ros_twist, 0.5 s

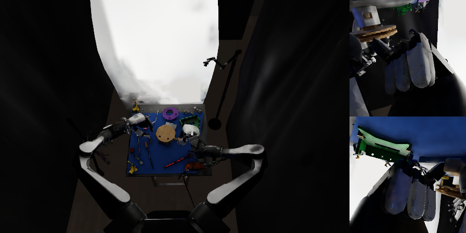R 422 -58 45, 14 85 -51, -97 23 12, 17, tips 47 96 65, 49 52 70, 27 75 4, 40 74 -11, 54 71 -26. L 450 118 78, -56 -79 -24, 73 -61 30, 20, tips 31 -97 70, 28 -54 73, 13 -73 13, 26 -76 -3, 41 -77 -15. Camera -139 -24 1206, 53 0 -85, 0 -100 0

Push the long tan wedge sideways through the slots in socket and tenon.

right_twist: {linear: {x: -0.003, y: 0.004, z: 0.002}, angular: {x: -0.05, y: -0.14, z: 0.00}}
right_gripper: {position: 0.000}
right_thumb: {thumb_x: 0.000, thumb_y: 0.000, thumb_z: 0.000}
right_index: {index_x: 0.000, index_y: 0.000, index_z: 0.000}
right_middle: {middle_x: 0.000, middle_y: 0.000, middle_z: 0.000}
right_ring: {ring_x: 0.000, ring_y: 0.000, ring_z: 0.000}
right_little: {little_x: 0.000, little_y: 0.000, little_z: 0.000}
left_twist: {linear: {x: 0.000, y: 0.000, z: 0.000}, angular: {x: 0.00, y: 0.00, z: 0.00}}
left_gripper: {position: 0.023}
left_thumb: {thumb_x: 0.000, thumb_y: 0.000, thumb_z: 0.000}
left_index: {index_x: 0.000, index_y: 0.000, index_z: 0.000}
left_middle: {middle_x: 0.000, middle_y: 0.000, middle_z: 0.000}
left_ring: {ring_x: 0.000, ring_y: 0.000, ring_z: 0.000}
left_little: {little_x: 0.000, little_y: 0.000, little_z: 0.000}
